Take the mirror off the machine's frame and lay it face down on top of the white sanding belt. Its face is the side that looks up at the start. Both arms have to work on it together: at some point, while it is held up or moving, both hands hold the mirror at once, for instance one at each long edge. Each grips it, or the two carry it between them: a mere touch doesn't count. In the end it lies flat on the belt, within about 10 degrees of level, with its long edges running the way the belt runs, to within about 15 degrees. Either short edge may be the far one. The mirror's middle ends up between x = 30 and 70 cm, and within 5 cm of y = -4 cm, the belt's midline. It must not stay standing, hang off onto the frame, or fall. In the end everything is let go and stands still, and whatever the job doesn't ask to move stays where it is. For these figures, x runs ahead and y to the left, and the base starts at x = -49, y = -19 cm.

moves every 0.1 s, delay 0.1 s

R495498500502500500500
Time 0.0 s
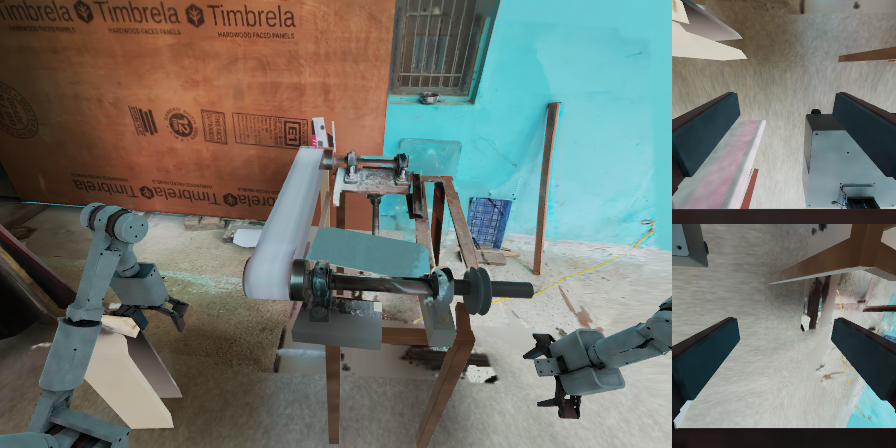C537 R603666332497596529503471596079e655637256 L406662358499600503600501495078e396642294 E500537

R491493502504500500500 L501502497
R488492502505499501500 L501502497
R490494502504499501500 L501501498
R491493502504500501500 L501501498
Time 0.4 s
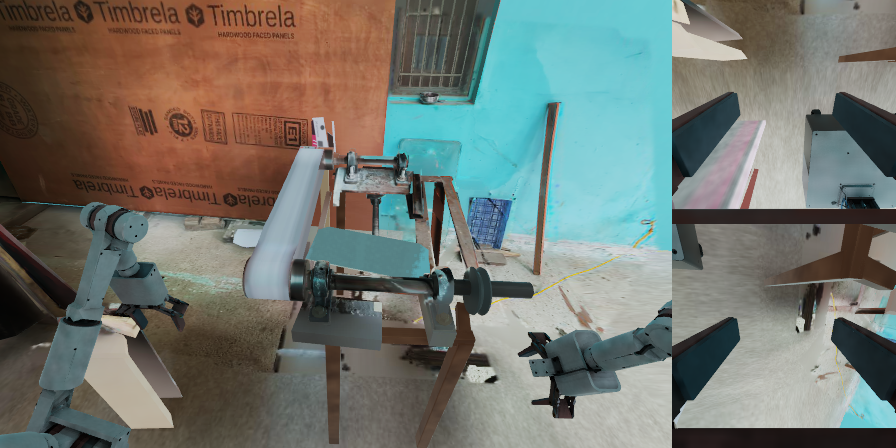C537 R600664332497594533502467594079e654638256 L406662358499600503600501495078e396642295 E500537

R489492502504500501500
R489493502504500500500
R488493502505500500500
R488492502505499501500
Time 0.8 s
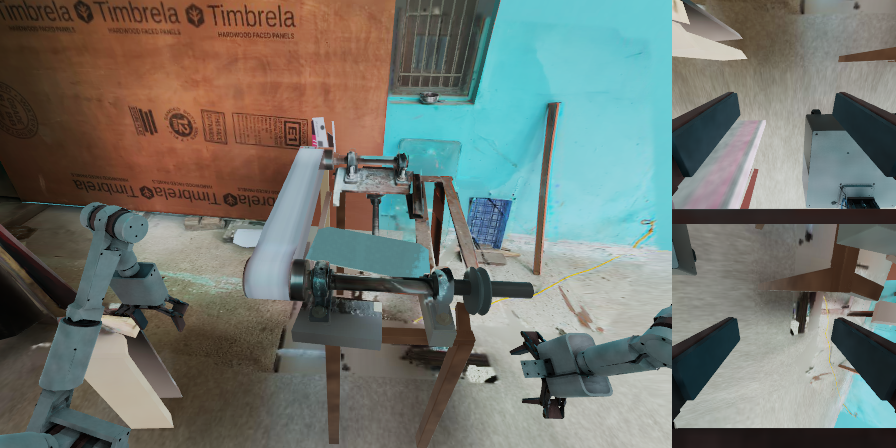C537 R595662333496592538501462593079e652639257 L406662358499600503600501495078e396642295 E500537

R488492502504499501500
R489492502504500501500
R493494502503500501500
R493495502503500500500
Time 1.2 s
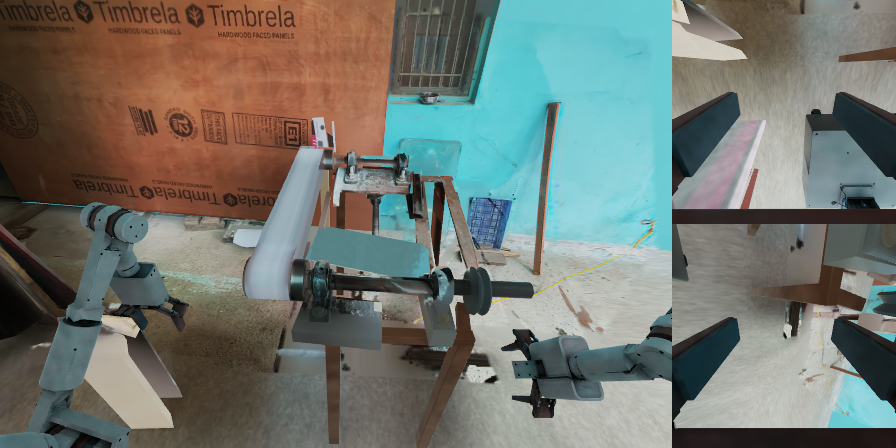C537 R590660333495590543500457590079e649641257 L406662358499600503600501495078e396642294 E500537

R490493502504500500500e479500478
R488491499504499501500e472499469
R486491499504500502500
R487492499504500501500 L500502500
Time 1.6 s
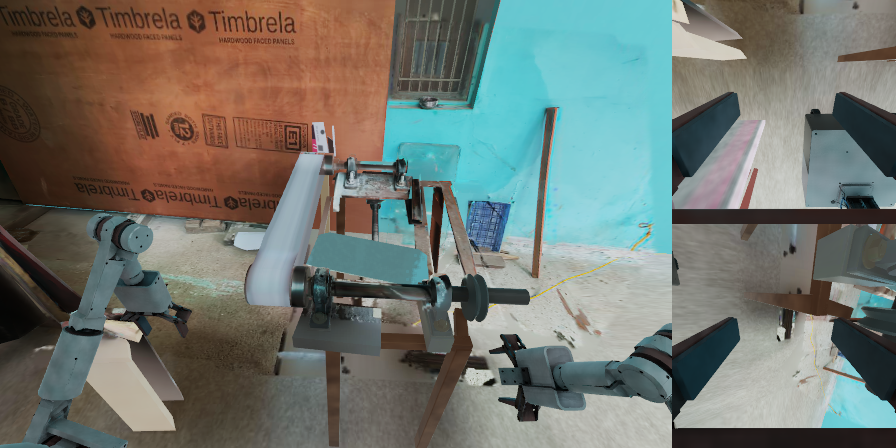C538 R582659331494588548499452588079e638641246 L403662354500600503600500495078e393638287 E500537

R488491500505500501500 L500505500
R489492499504500500500e492486478 L500507499
R493494499e490495488 L499508499
R492494500502499501500 L500509500
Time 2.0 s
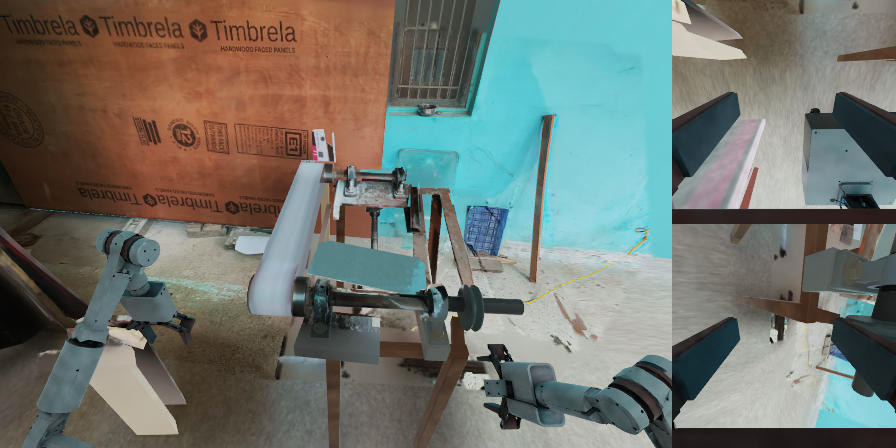C537 R577668335494585553500447585079e634648241 L404673359500600502600501494078e392644288 E500537

R490492502503499501500 L500510501
R490492501503500500500 L500507500
R488491501504500501500 L500505500
R488491501504500501500 L500504500
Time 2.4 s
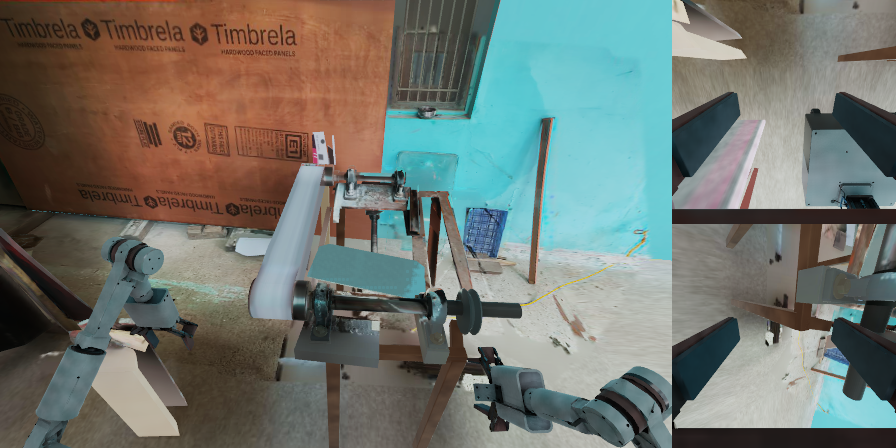C537 R573669338491582556497443582079e632650240 L404677358500600503600500496078e393645284 E500537

R489492501503500500500 L500504499
R488492501503500500500 L500505500
R492494500e463508475 L500505501
R494494500502500501500e471504480 L500503500
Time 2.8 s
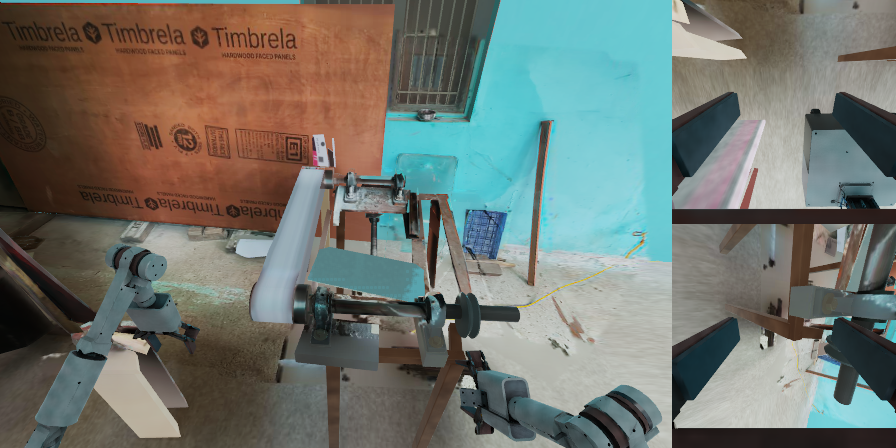C537 R566671335492580560497440580079e621654230 L403682357500600503600500495078e391646282 E500537

R489493500 L500504500
R489492501502500501500 L500503500
R487491501503500501500e476498486 L500502500
R489492500e459500479
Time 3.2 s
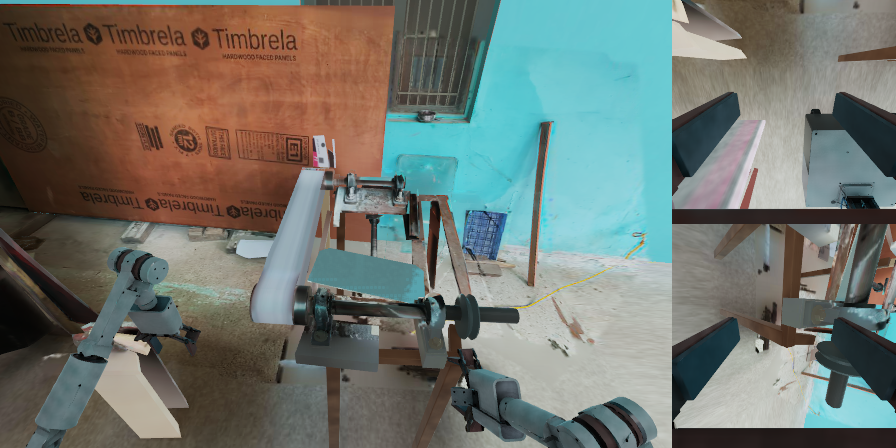C537 R562670335491578562498437578079e608656224 L403684357500600503600501495078e391647281 E500537

R487492500502500501500
R488492501503501502500
R494494501
R480485500502500501500
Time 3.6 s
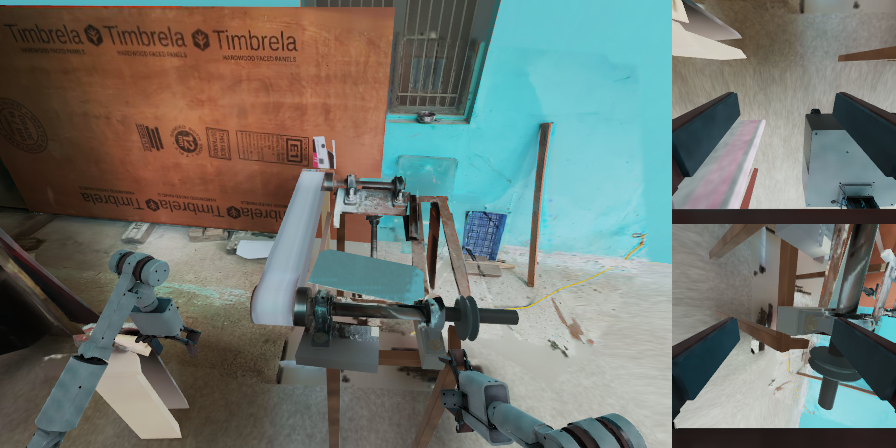C537 R554667338490576564497435576079e592655220 L400683360500600503600501495078e388645283 E500537

R466474502504500501500
R460466502504499501500
R463463503504499501500
R468458503
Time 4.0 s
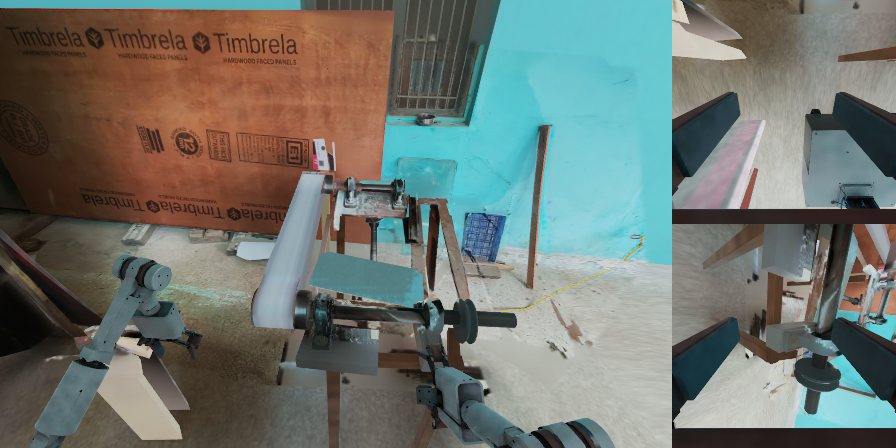C537 R545658338489573568497432573079e582652219 L404684359500600503600501495078e391643281 E500537

R472455503 L500503500
R480461504 L500503499
R486471504e484489517 L500504499
R494485503 L500506501
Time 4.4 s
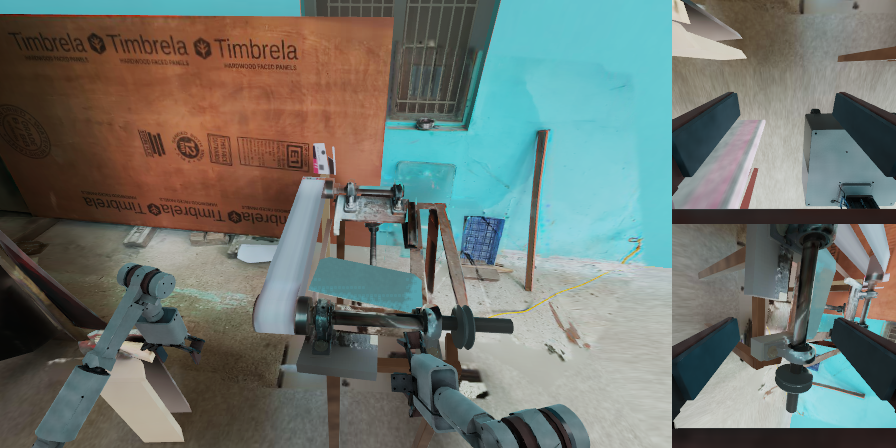C537 R529654337489572569497431572079e565656223 L399694358500600503600500494078e386649277 E500537

R499494502e507498504 L500506501
Re516500505 L500504500
R504498502
R502499501 L500502500
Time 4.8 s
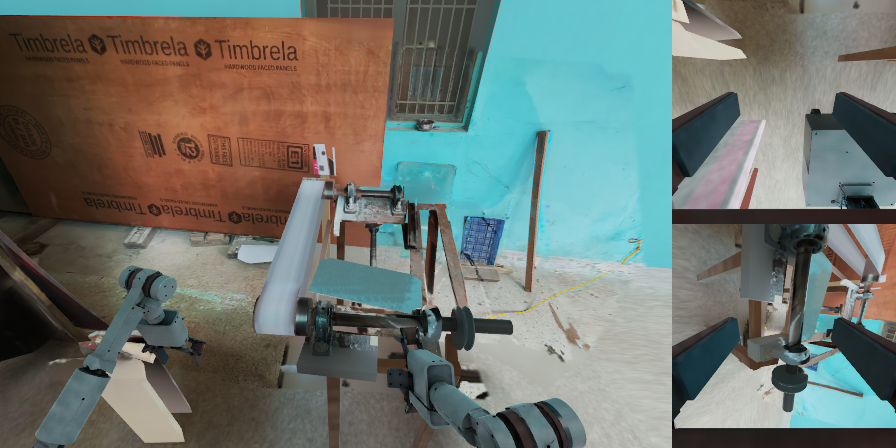C537 R528652338489572569497430572079e564656225 L399696357500600502600501494078e386650276 E500537

R503499501
hold
hold
hold
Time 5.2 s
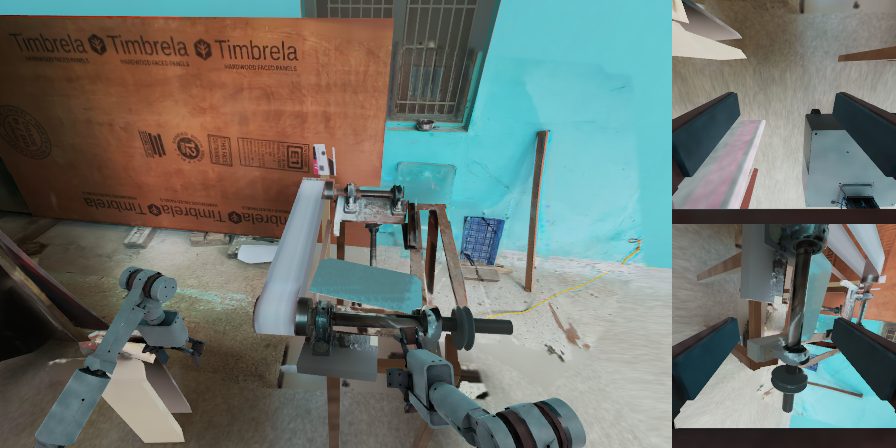C537 R527652338489572569497430572079e564656226 L399697357500600503600501494078e386650276 E500537

hold
B504501500
B509503499
B514504499
B517505499
B519506499
B519506499
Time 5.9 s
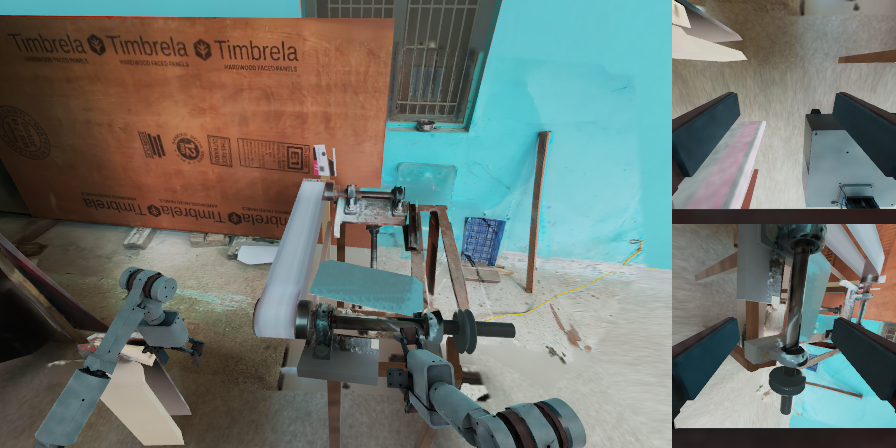C537 R533651342488572569497430572079e570655230 L404695360500600503600501495078e391648279 E500537

B519506499
B519506499
B518506499
B518506500
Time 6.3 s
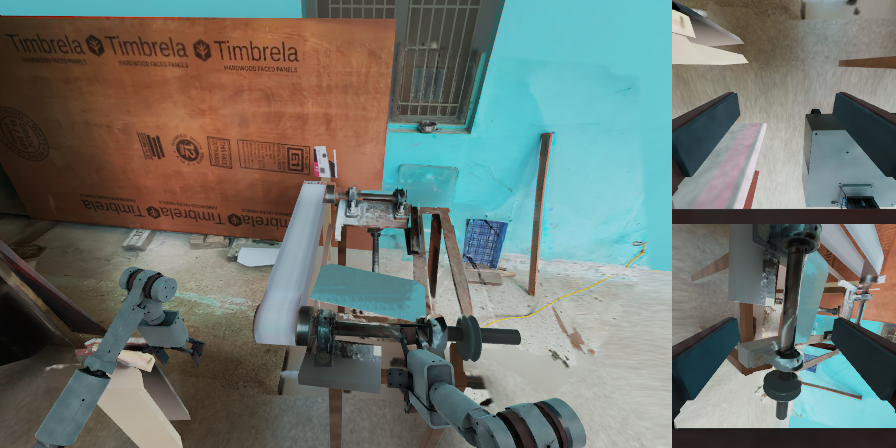C537 R532651340488572569497430572079e569655229 L403695359500600503600501495078e390649278 E500537

B518506499
B519506499
B519506499
B519506499
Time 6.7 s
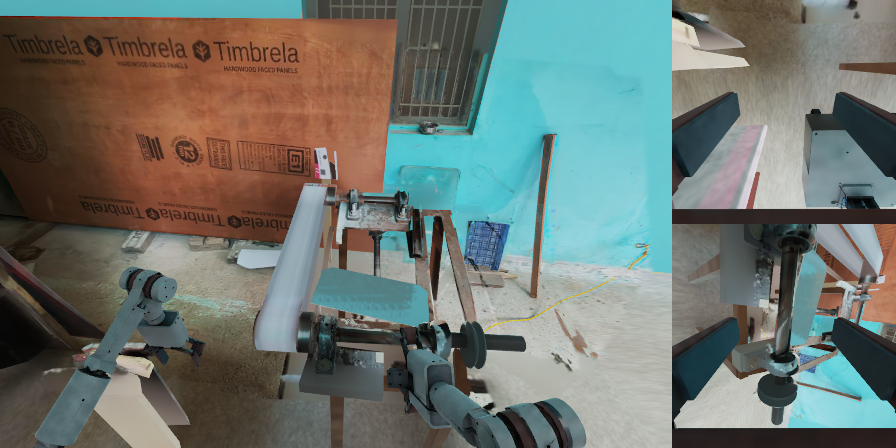C537 R531650339490572569498430572079e566654226 L403695361500600503600501493078e389648279 E500537

B519506499
B519505499
B519505498
B519506498
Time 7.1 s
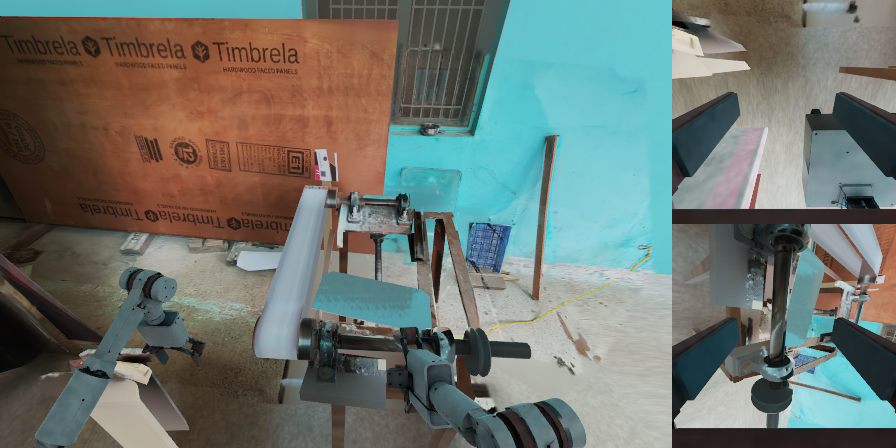C537 R533649340488572569496430572079e572653229 L404694358500600503600501496078e392647276 E500537

B519506499
B518506499
B518506499
B518506498
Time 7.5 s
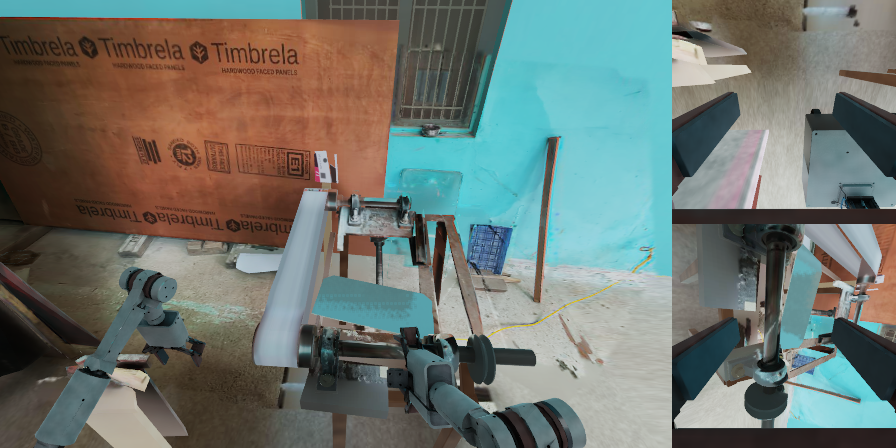C537 R531652339489572569497430572079e567656227 L403697359500600503600501494078e389650278 E500537

B519506498
B519506499
B519506499
B519506499
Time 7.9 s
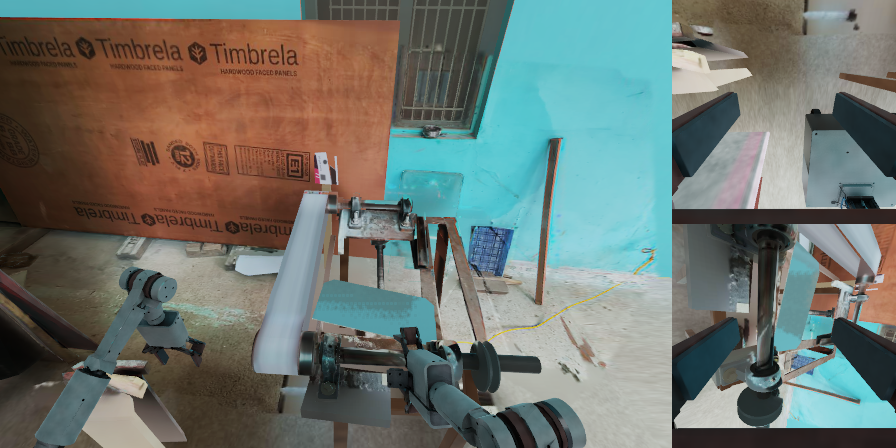C537 R532652338489572569497430572079e569656226 L404697358500600503600501495078e390650277 E500537

B519506499
B519506499
B519506498
B519506498
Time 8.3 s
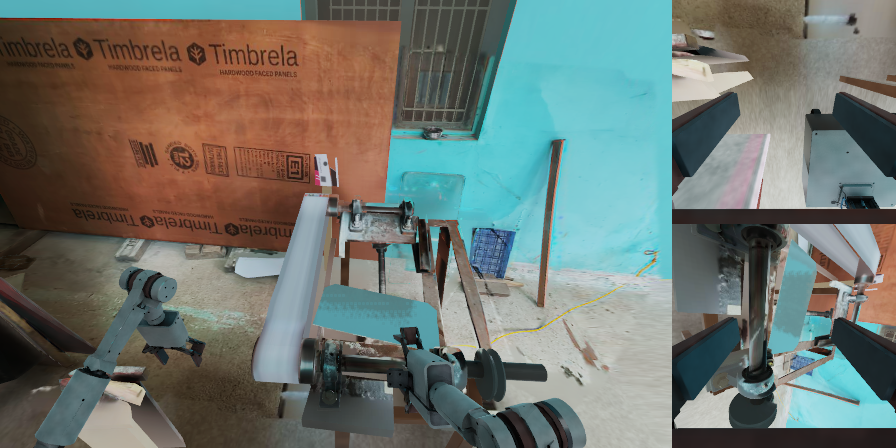C537 R528655337489572569497430572079e565659225 L399700357500600503600501494078e386653276 E500537

B518506499
B518506499
B518506499
B519506499
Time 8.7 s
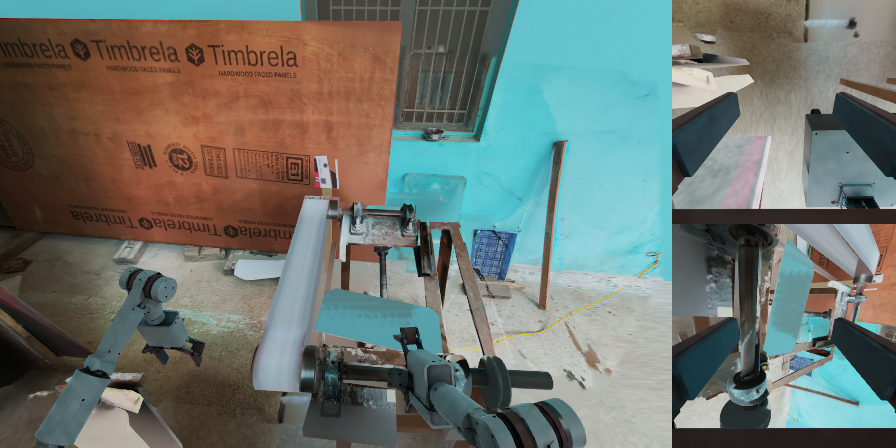C537 R530652341489572569498430572079e566656228 L401697361500600503600501494078e388650280 E500537

B519505499
B519505498
B519506498
B518506499
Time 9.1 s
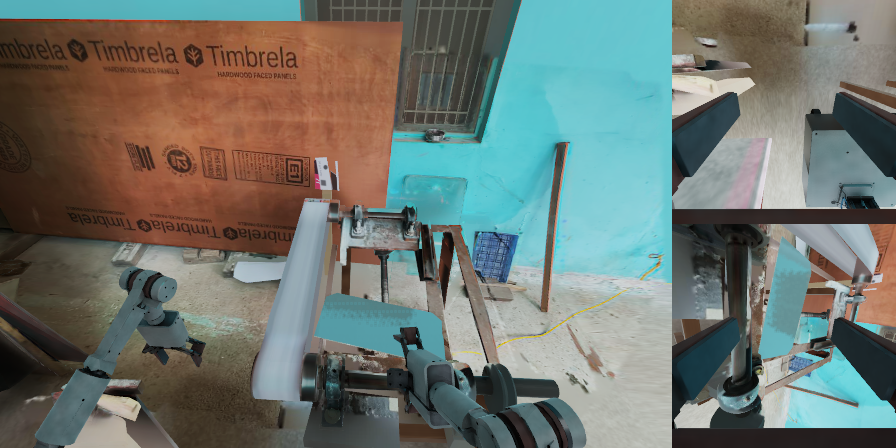C537 R531651338489572569497430572079e567655226 L403695358500600503600501494078e389648277 E500537

B518506499
B518506499
B519506499
B519506498
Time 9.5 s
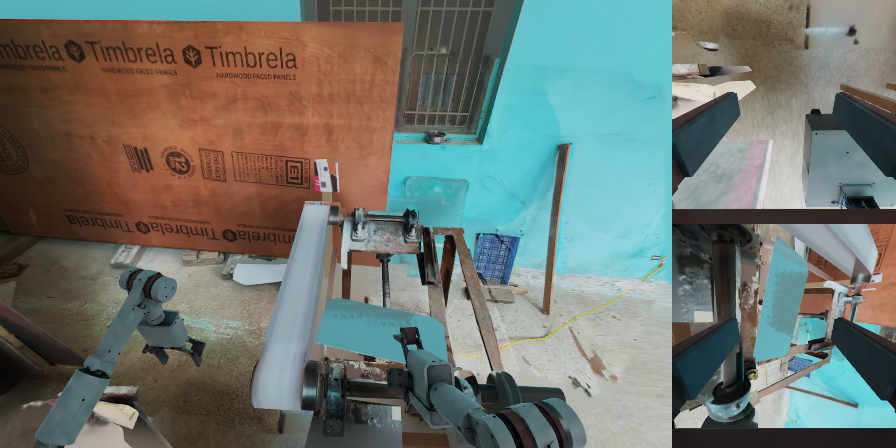C537 R533651337489572569497430572079e569655225 L404696357500600503600501494078e391649276 E500537

B519506499
B519506498
B519506499
B519506499
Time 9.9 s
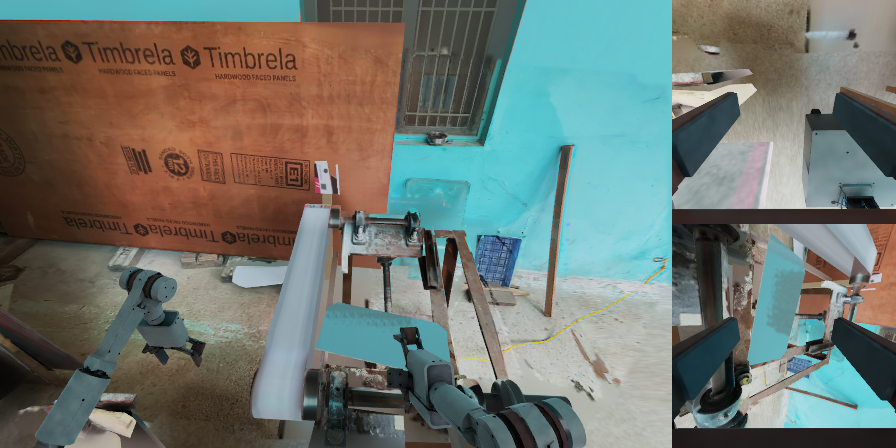C537 R531651341488572569496430572079e569655230 L402696360500600503600501496078e390649278 E500537

B519506499
B518506498
B518506499
B518506499
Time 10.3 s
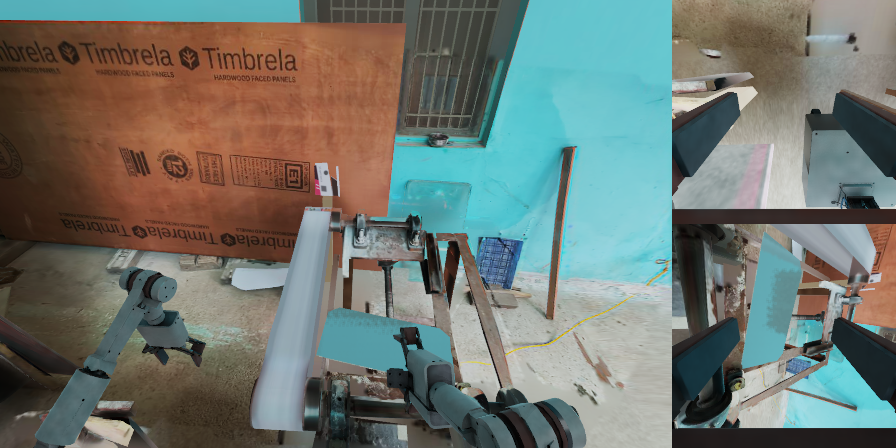C537 R529650339489572569498430572079e564654226 L400695360500600503600501494078e386648278 E500537

B519506499
B514504499
B509503499
B505502499
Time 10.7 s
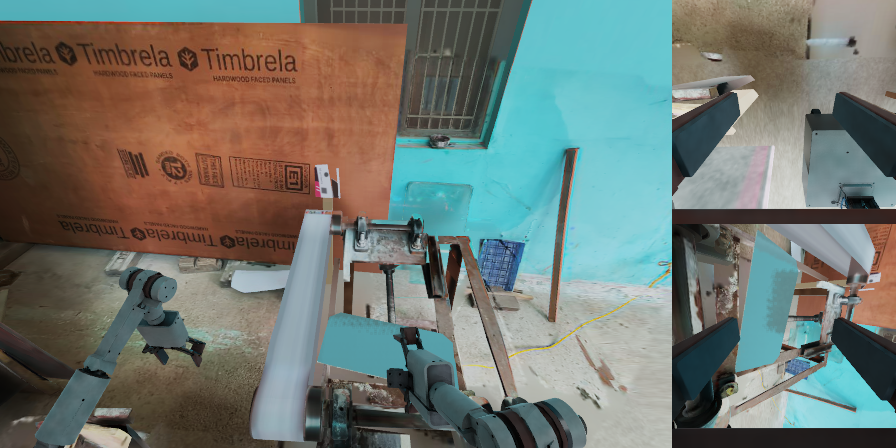C537 R531650341488572569496430572079e569654229 L402694359500600503600501496078e390647278 E500537

hold
hold
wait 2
R500504505500501501500e501500500
R502516518499504501500e501500505
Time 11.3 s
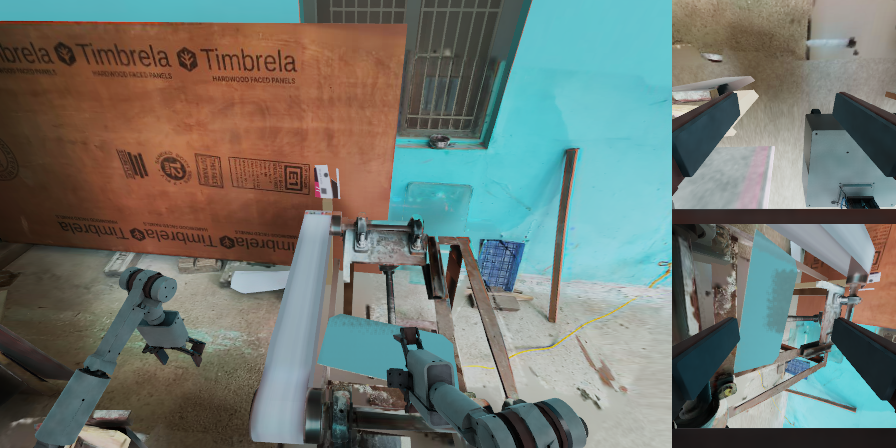C537 R534646341488571569497430572079e572649229 L406690360500600503600501495078e393643278 E500537

R505533531497507501500e500500511
R507545541496509502500e500500515
R509554544495511503500e499499517
R511556540495511503500e499499517
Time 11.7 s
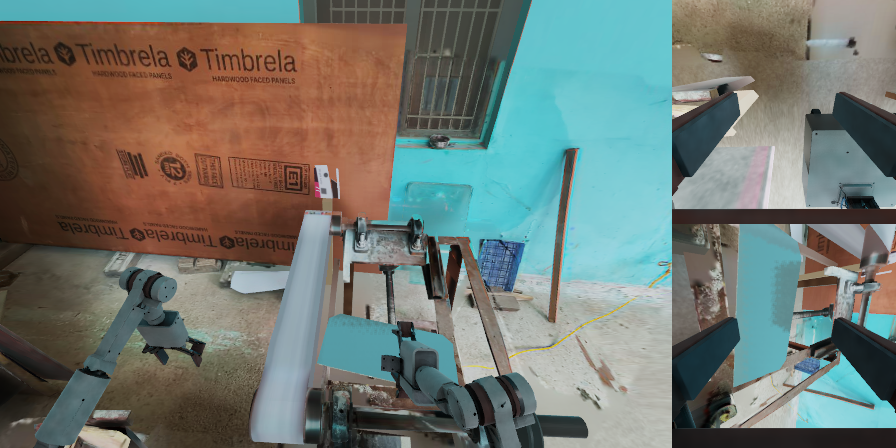C537 R537661354493574567508434574079e572650233 L406690360500600503600501495078e393643278 E500537

R511553535496509502500e500499516
R509543526497507502500e500499513
R506527515498505502500e500499508
R503511505e500499503
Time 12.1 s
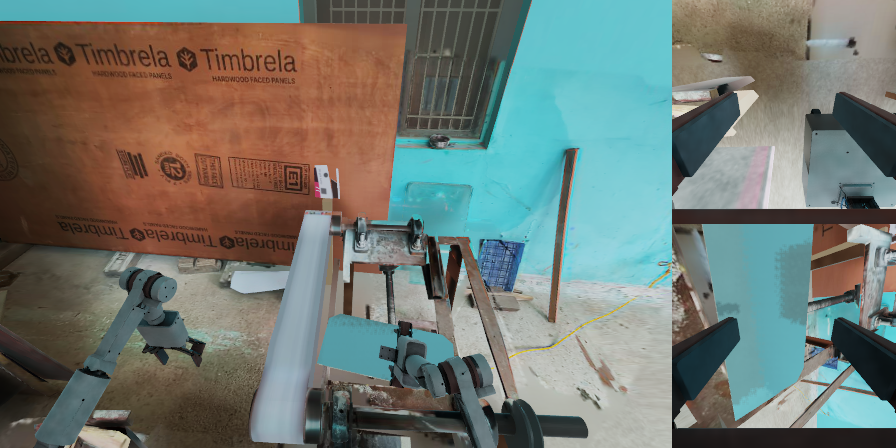C537 R541681367499577563520438576079e572649239 L406690360500600503600501495078e393643278 E500537

hold
hold
hold
hold
R500501497496500500460
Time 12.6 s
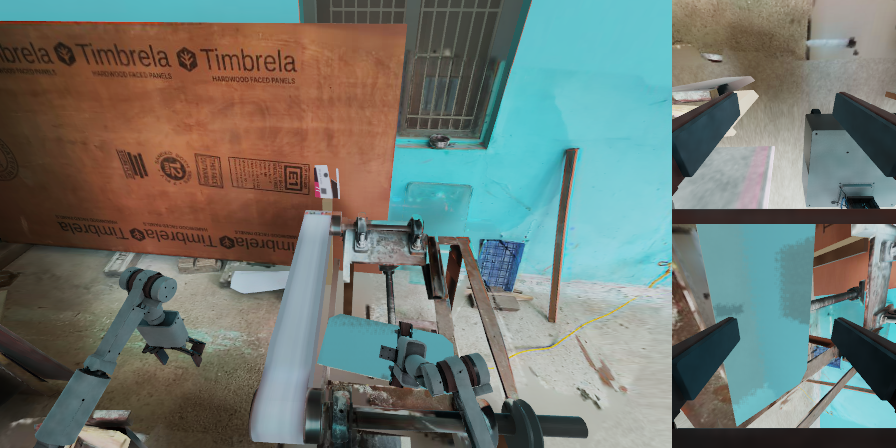C537 R541683368499578563521438576079e572649240 L406690360500600503600501495078e393643278 E500537

R499503495492499500460
R499505493488499500460e502498525
R499506490485500501460e503496531
R500501497492500501465
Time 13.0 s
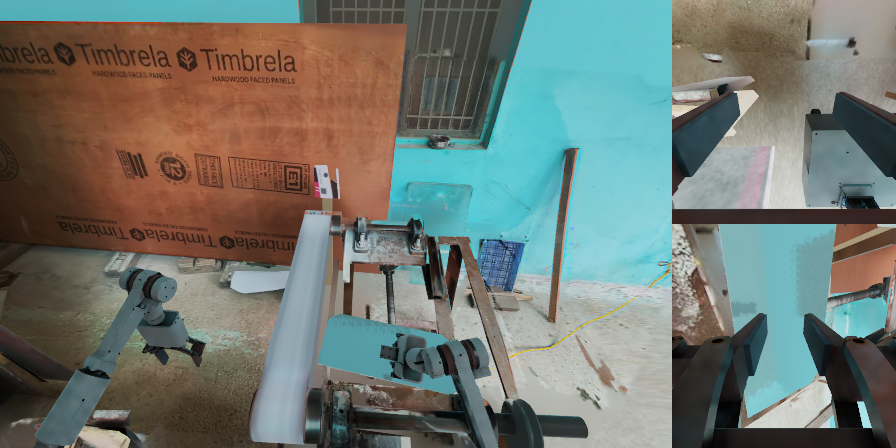C537 R541685365498586551521450584028e572648246 L406690360500600503600501495078e393643278 E500537

R500502496492500501478
R499507489486500501500
R499502496491500500500e507496524
R498503496492499500500e511497523
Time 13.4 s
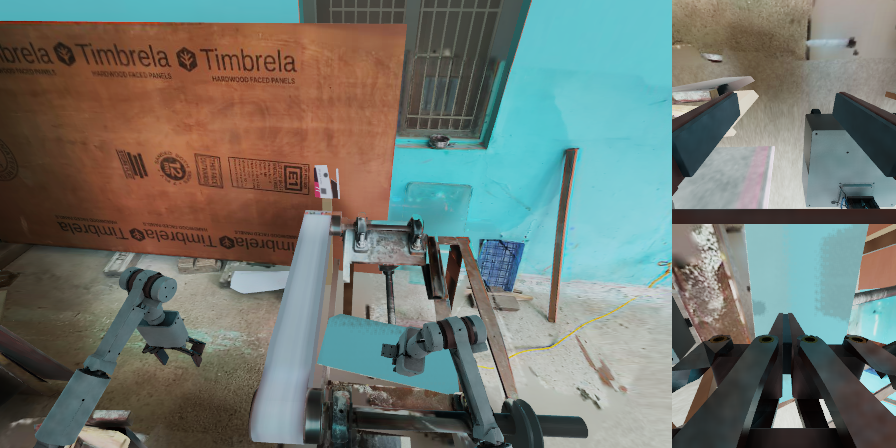C537 R541688361497593537522465591000e571647256 L406690360500600503600501495078e393643278 E500537

R501507494490499500500
R500505494490500501500
R499505495491500501500
R498505496493500501500e506496516
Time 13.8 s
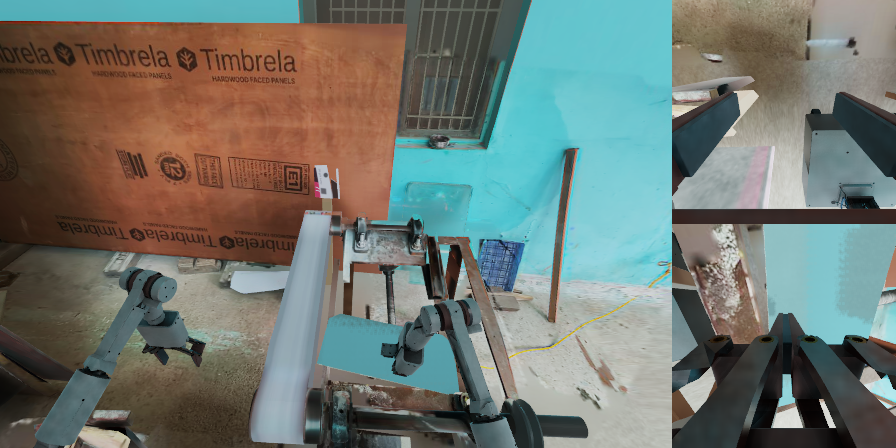C537 R541691359496597523522478595000e573645263 L406690360500600503600501495078e393643278 E500537

R499505496494500500500e509497515
R502505496494499499500
R500504497495499500500
R499503498496500501500
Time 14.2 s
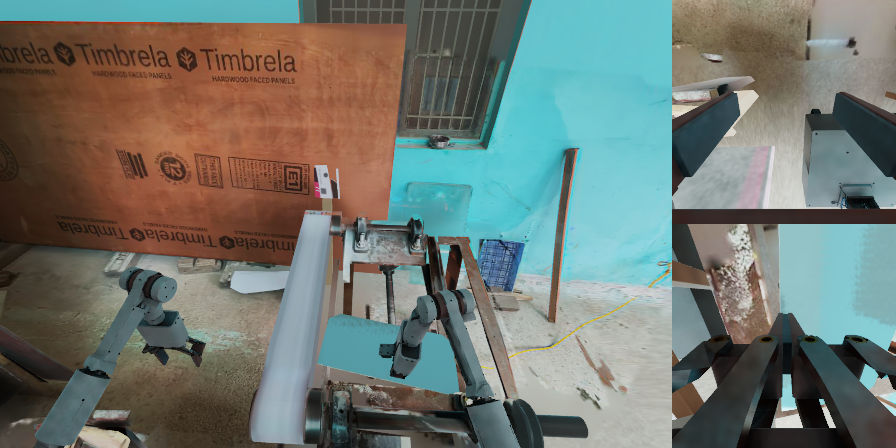C537 R540693356495599514521487597000e575644269 L406690360500600503600501495078e393643278 E500537

R499503498497500501500
R499503498497500500500e507498508
R499503498497500500500e509498509
R502503499498500500500
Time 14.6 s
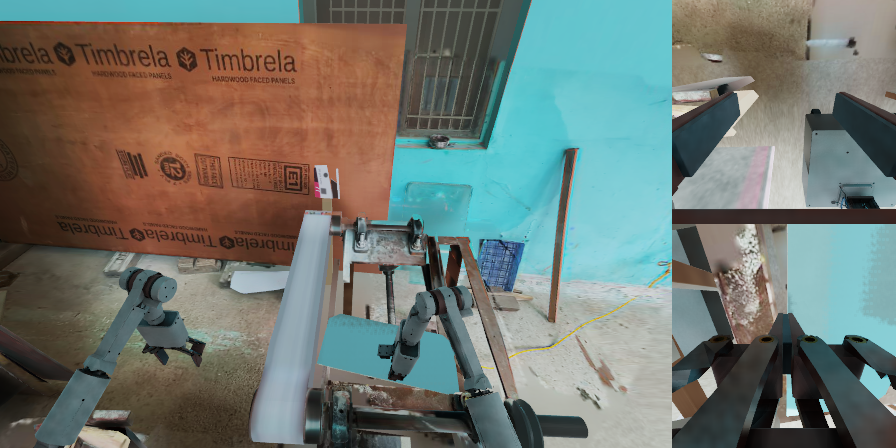C537 R539695355493599509521493597000e575643271 L406690360500600503600501495078e393643278 E500537

R501503498498500500500
R499502498497500500500
R499502499
R500502499498500500500
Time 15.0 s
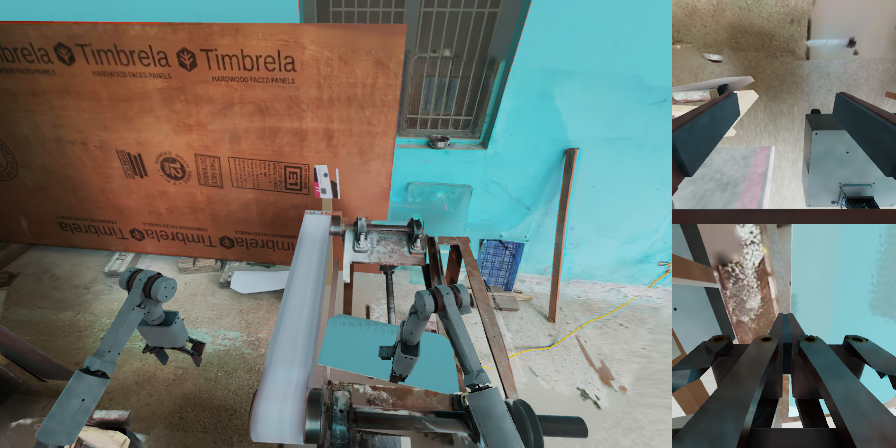C537 R540696354494600505521496598000e577642273 L406690360500600503600501495078e393643278 E500537

R500501499e507498506
R499501499e508498506
R501502500499499499500
R500502499498499500500
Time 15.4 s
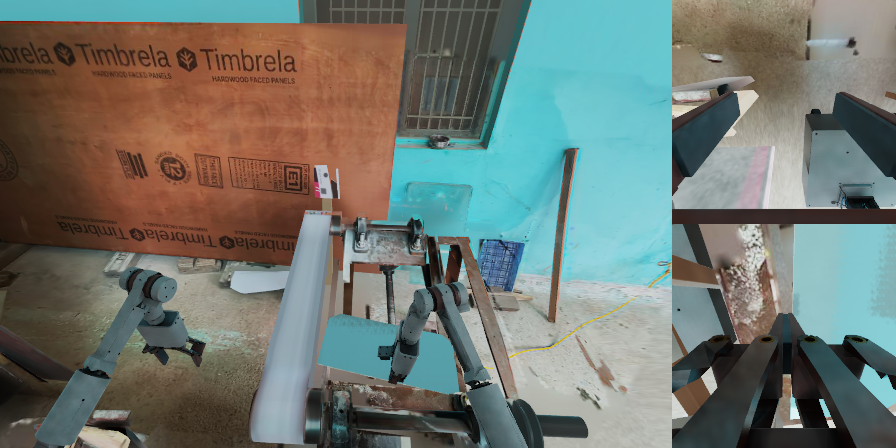C537 R540697354494600503521498598000e578642275 L406690360500600503600501495078e393643278 E500537

R500501499
R500501499498500500500
R500501499
R499501499499500500500
